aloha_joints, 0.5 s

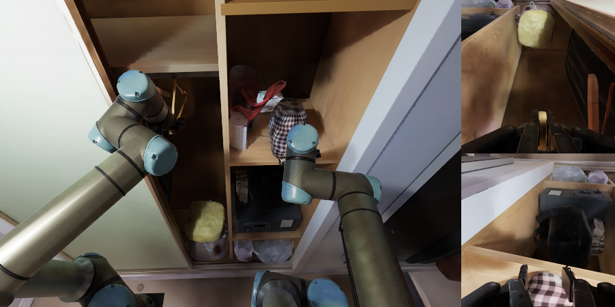R joints 77 -118 126 -130 -98 -18, 426 -296 1325, 48 -24 -85, 0 96 -27, 43. L joints 50 -106 100 -109 -72 -35, 503 167 1435, 50 0 -86, 0 100 -1, 9. Camera -122 -42 1962, 69 0 -73, -3 -100 -2
[0.881, -1.844, 1.740, -1.904, -1.252, -0.608, 0.10, 1.351, -2.053, 2.194, -2.274, -1.712, -0.313, 0.49]

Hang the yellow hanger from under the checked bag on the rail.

[0.862, -1.853, 1.955, -2.233, -1.155, -0.578, 0.00, 1.351, -2.053, 2.194, -2.274, -1.712, -0.313, 0.50]
